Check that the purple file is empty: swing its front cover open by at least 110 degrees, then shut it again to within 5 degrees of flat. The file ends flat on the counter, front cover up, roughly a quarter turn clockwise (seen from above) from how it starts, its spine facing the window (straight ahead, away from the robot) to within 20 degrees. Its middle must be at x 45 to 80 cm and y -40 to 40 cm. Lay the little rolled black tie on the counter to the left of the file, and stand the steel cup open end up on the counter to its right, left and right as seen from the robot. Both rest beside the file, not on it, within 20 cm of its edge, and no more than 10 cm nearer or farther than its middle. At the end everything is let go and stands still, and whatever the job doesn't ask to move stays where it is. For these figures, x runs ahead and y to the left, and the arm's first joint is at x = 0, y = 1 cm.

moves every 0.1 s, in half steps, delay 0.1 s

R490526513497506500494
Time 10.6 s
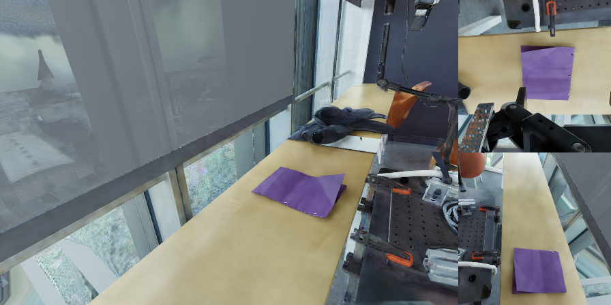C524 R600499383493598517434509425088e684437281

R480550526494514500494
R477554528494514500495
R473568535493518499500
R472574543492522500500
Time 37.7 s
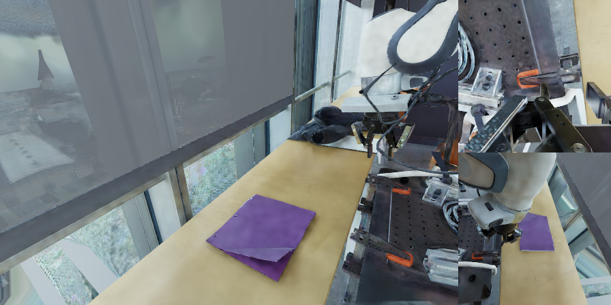C524 R598575386510599492433513573045e641425329

R575500535497478494500
R576512537499478493500
R575522535500476492500
R576530537499476490500
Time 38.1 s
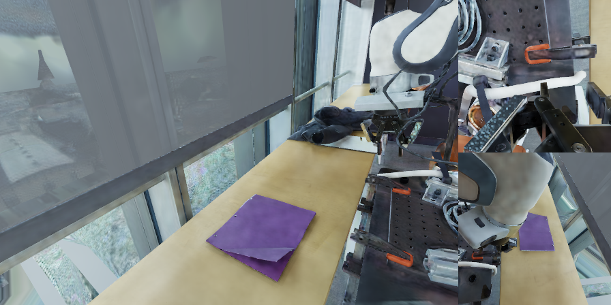C524 R608576391512599491427515567045e642425330

R569532538500478492500
R555536535501482493500
R543536531503486494500
R533534527501490496500
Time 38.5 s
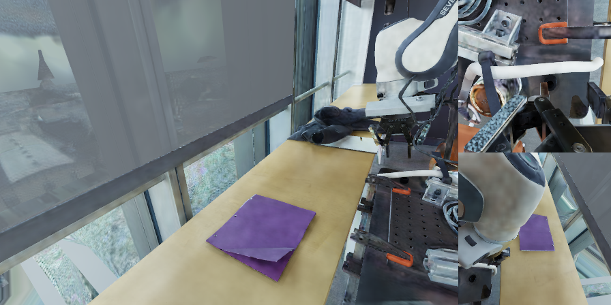C524 R616580393516598490423519561045e638426332

R527530524503492497500
R523526523501494499500
R521524521501494499500
R518522521501494499500
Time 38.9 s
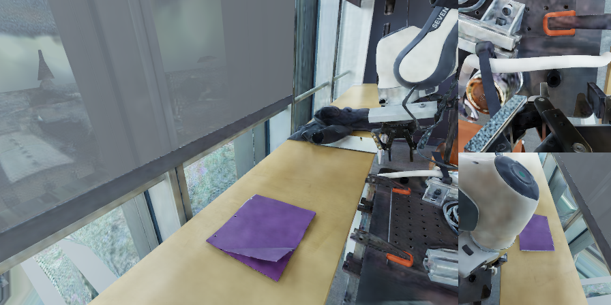C524 R619584394517598491422519560045e633427334

R517522520501494499500
R514520520501494499500
R510516518500494500500
R506510517501494501500
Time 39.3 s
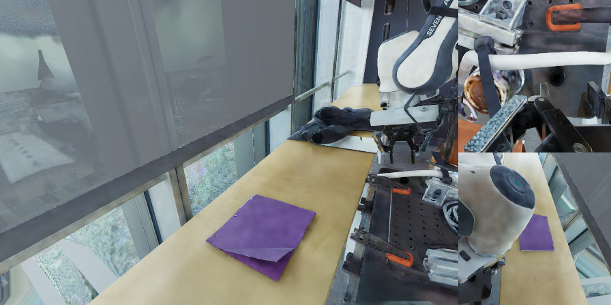C524 R621586395518598491422520559045e631428336

R503506517501494501500
R503504517
R503504514
R504504513
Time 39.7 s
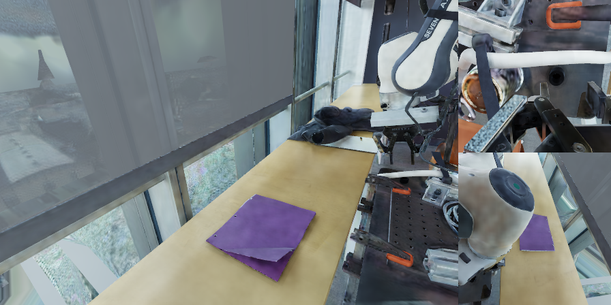C524 R621587396518598491421519558045e630429336

R503504508
R501502504
hold
hold
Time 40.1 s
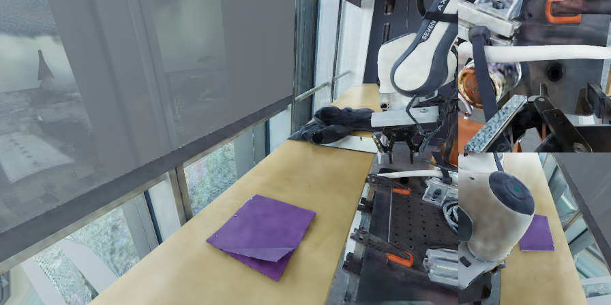C524 R622587397518598492420519557045e629429337

hold
hold
R503518497
R506536494
R508536494
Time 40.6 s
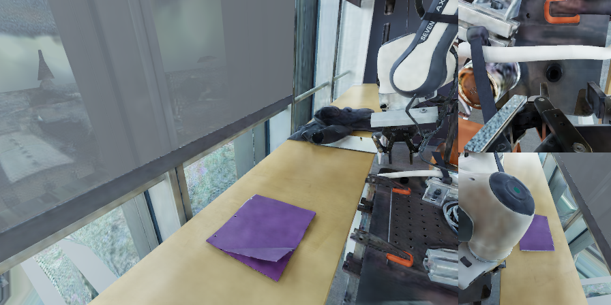C524 R622588397517598492420519557045e628430338

R513544493
R513542493
R511536494
R510532496
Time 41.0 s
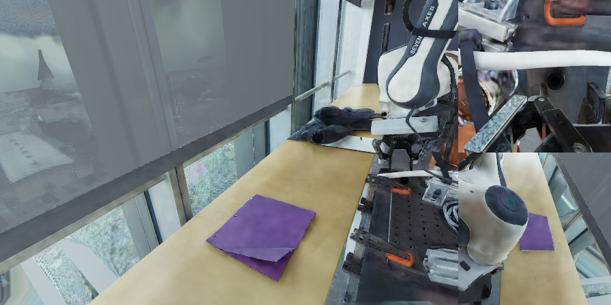C524 R623594396517598492420519557045e623433341

R507526499
R506522500
R504518501
R504518501
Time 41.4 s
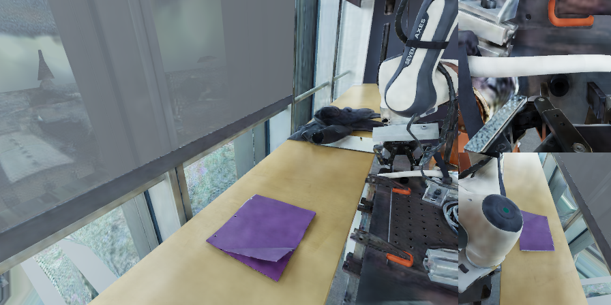C524 R624598396518598492420519557045e620435344

R503518500
R503516500
R501512501
R501506501
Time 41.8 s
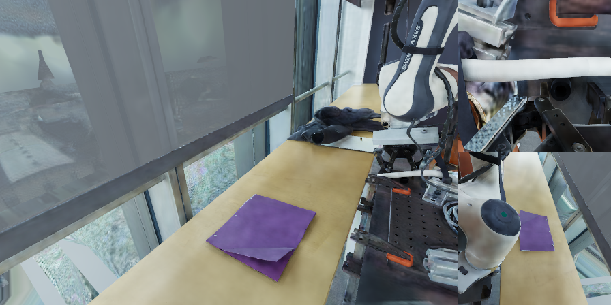C524 R624600395518598492420519557045e618437346

hold
hold
hold
hold
R500500500500500500460
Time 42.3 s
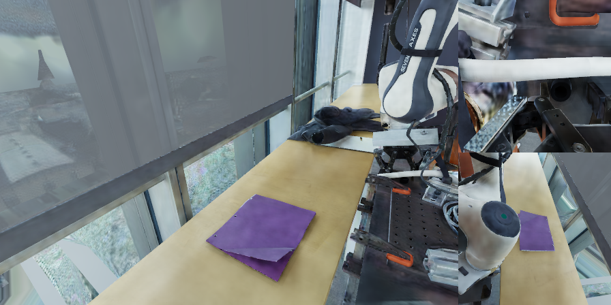C524 R624601396518598492420519557045e618437347

R500500500500500500460
R500500500500500500460
R500500500500500500467
R500500500500500500477
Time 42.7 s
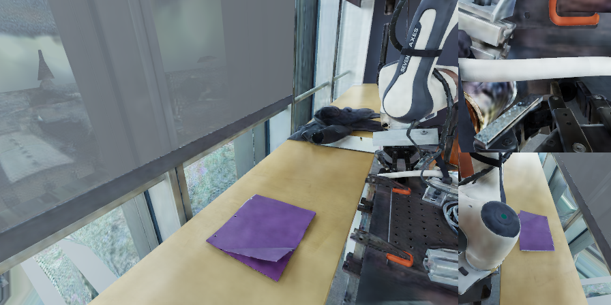C524 R624601396518598492420519557022e618437347

R500500500500500500479
R500500500500500500479
R500500500500500500479
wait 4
R490474499
R480446500
R456420490
R431400476
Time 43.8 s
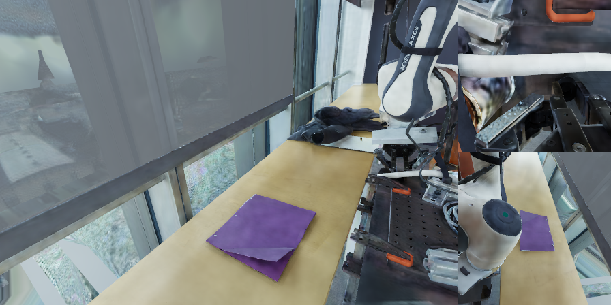C524 R623599397518598493420519557020e619436345

R414406459500502500490
R409420449
R416436445501502499490
R449458455
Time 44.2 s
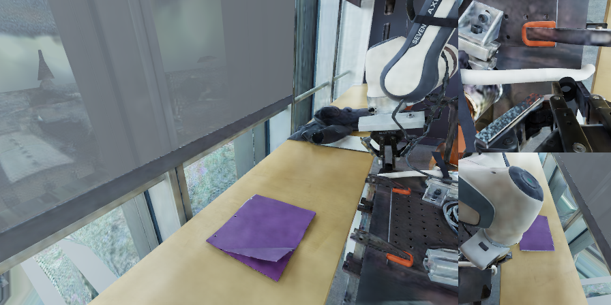C524 R610588395517598494419518556020e625430336

R452468455501500496490
R449474455503500494490
R435474449504498493490
R448478456504500493490
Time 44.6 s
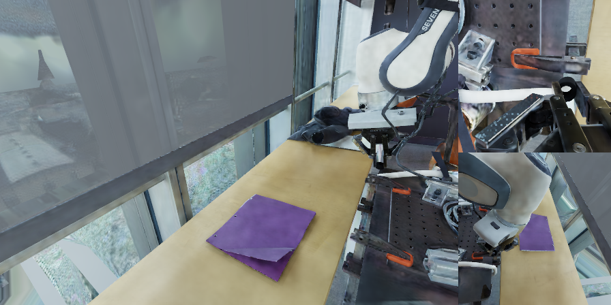C524 R600584390517598496419517556020e628428332

R443480458504498493490
R439482459504498493490
R429482458506498491490
R448484468504500493490
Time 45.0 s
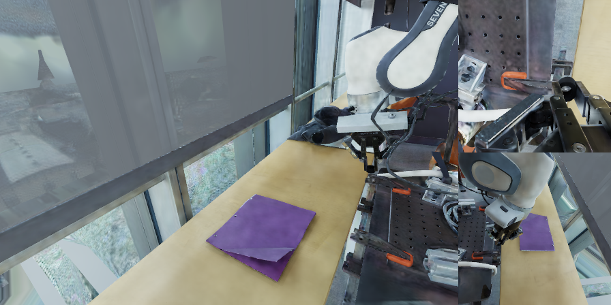C524 R590583384518598498417516554020e627428330

R446488466506500491490
R443492466506500491490
R432496461506498491490
R448498470506498491490
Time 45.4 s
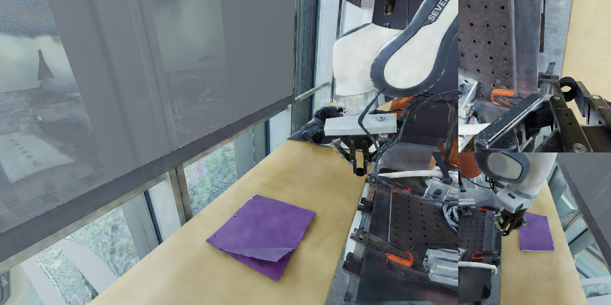C524 R580581379518598500416515553020e624428328

R445504468506500491490
R439508468506500491490
R429508463504500493490
R446508469503502492490
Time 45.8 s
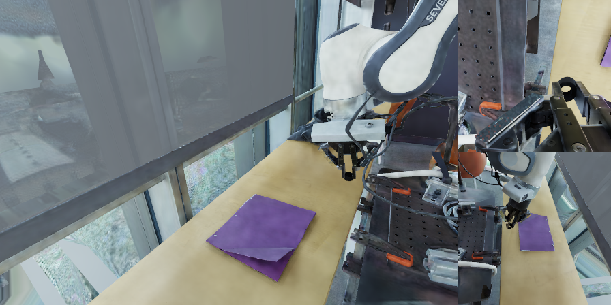C524 R570581375518598503415514550020e620429326

R442510468503502492490
R436512468501502493490
R426514463501502493490
R445512470501502493490
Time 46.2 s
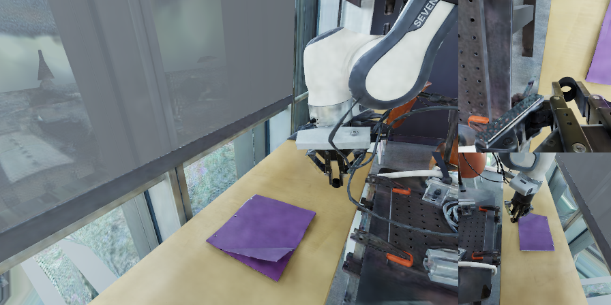C524 R559582370518598504414513549020e614431324

R442516470501502493490
R436518468503502494490
R426520463503500494490
R445516470503502494490
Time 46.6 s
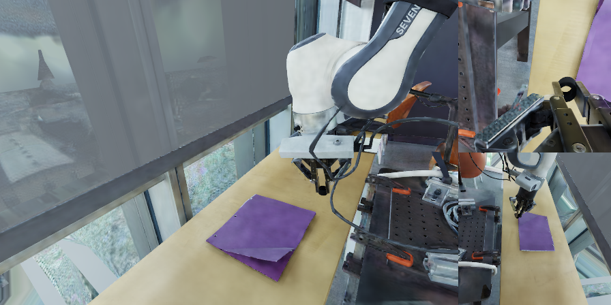C524 R549584366517598505413513547020e608434323

R442518468500502494490
R436520468500502494490
R426522463500500497490
R445518473
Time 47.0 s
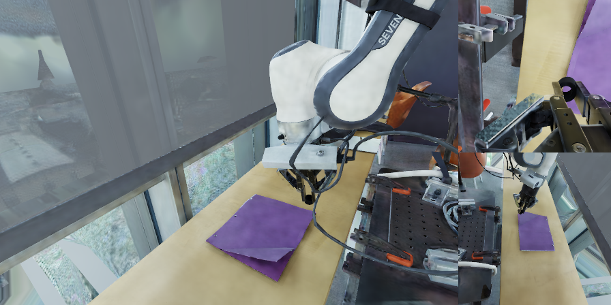C524 R539587361516599505412512545020e602438322

R443524472499502496490
R438526469499502496490
R428530465497500497490
R443524472
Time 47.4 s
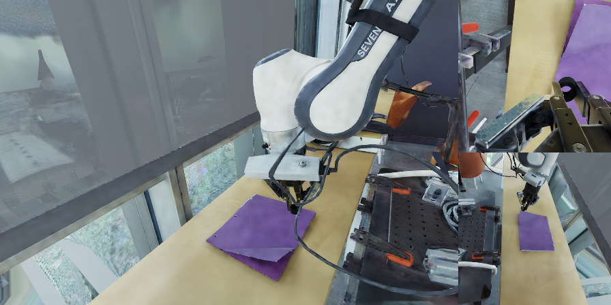C524 R529590357514599504411511544020e597442321

R443528472497500497490
R438530472497500497490
R428534468497498500490
R446526475
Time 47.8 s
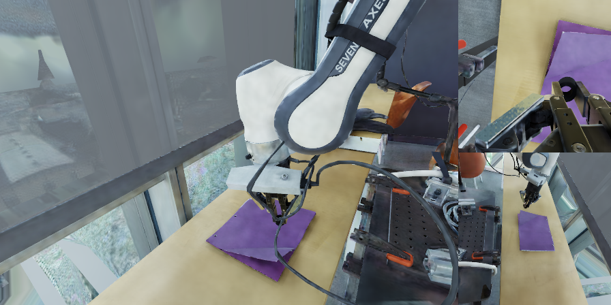C524 R519593352511599502410509542020e591447320

R443532475496498499490
R441536475496498499490
R428542471494496500490
R446534478
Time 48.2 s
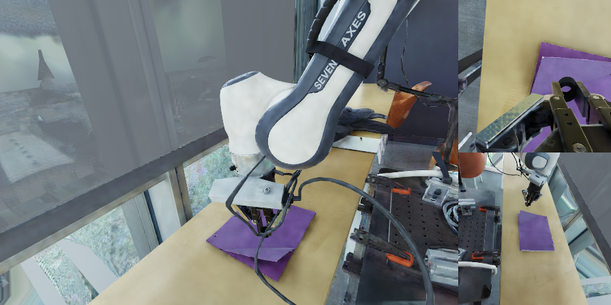C524 R509598348509600501409508541020e586453320

R446540478494496500490
R442546476494496500490
R433552473493496501490
R448542479494498500490
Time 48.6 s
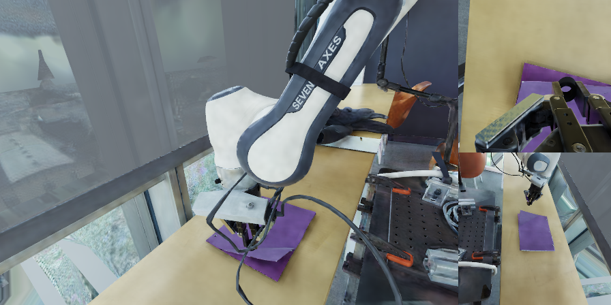C524 R500603344506600498408506538020e581460321

R449552480
R448560479
R446562478497498497490
R455566480
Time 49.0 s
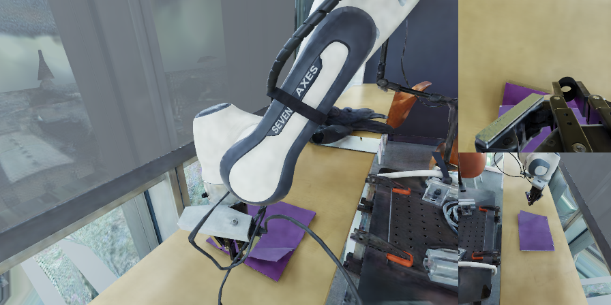C524 R492610341504600496407505537020e576468321

R466564483
R475556489
R482546490500502494490
R487530493500502494490
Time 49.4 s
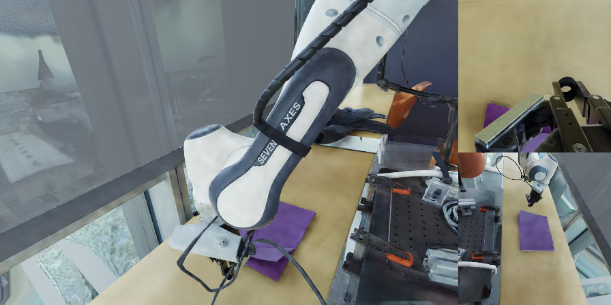C524 R487619339503600496407505536020e572477321

R493524493500502494490
R496522493500502494490
R500522492501502493490
R501522493501502493490
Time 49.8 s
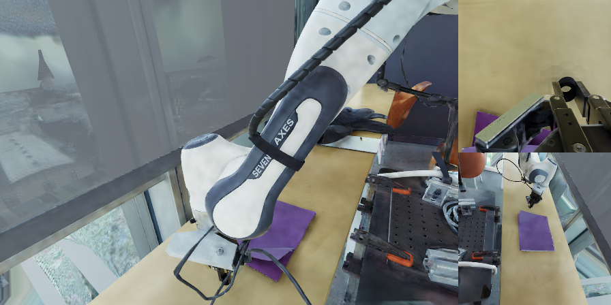C524 R485622339503600496407505536020e571481321

R503524492501504493490
R504524493500504494490
R504518493500504494490
R504512493500504494490
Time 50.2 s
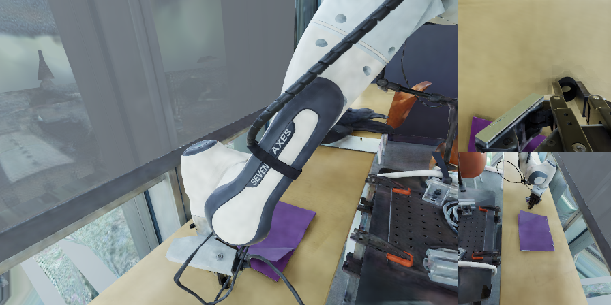C524 R484625338504600495407505536020e570484321

R503506494500504494490
R504504493500502494490
R506504494501502493490
R507504493501502493490
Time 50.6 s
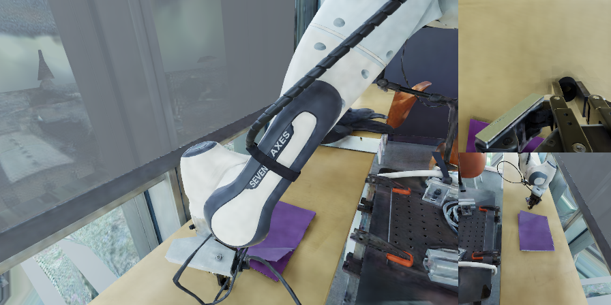C524 R484626338504600495407505536020e570485321

R506504494501502496490
R504504496
R506504497
R506504497
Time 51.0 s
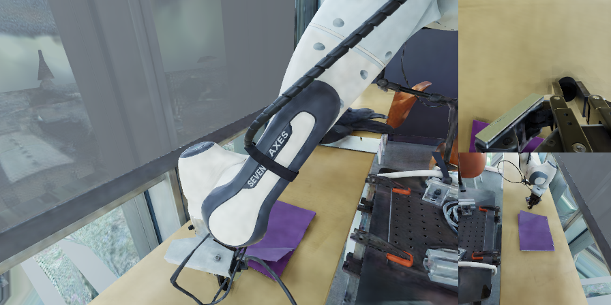C524 R484626338505600495407507537020e570485321

R504504499
R504504499
R504504501
R504504501
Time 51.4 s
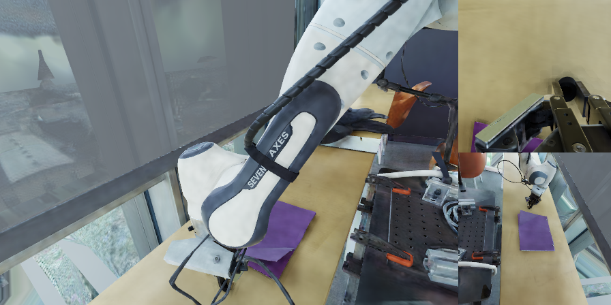C524 R484626337505600495407507537020e570485321

R504504504
R504504504
R504504504
R504504504
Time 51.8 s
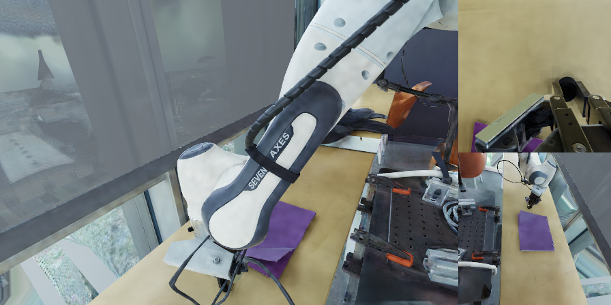C524 R484626337506600495407507537020e570485321

R504504504501500499524
R504504504501500499524
R504504504501500499524
R499496504501500501515
